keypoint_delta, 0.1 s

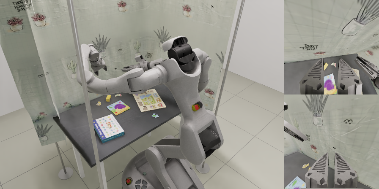R -150 864 1640, -85 33 41, 43 0 90, 27. L -320 829 1527, 2 78 62, 84 -35 41, 64. Base. Camera 1103, 0 56 83, 100 0 0

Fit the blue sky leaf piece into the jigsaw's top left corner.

R529478523497494498502495506 L500500500504498502496501498
